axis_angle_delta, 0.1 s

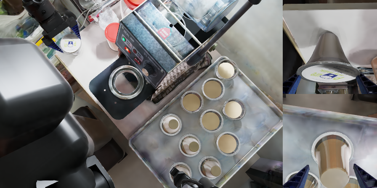R 194 -447 64, -2 -1 -100, -18 98 0, 77. L 197 290 80, 0 -50 -87, 100 -1 0, 92. Camera 191 -191 951, 11 13 -99, 76 -65 0

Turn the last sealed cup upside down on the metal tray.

right position: -0.1 0.7 3.8; rotation: 0.24 -0.74 0.62 3.4; gripper: 7.8
left position: -0.1 -0.6 2.6; rotation: -0.43 0.87 0.25 1.6; gripper: 8.8
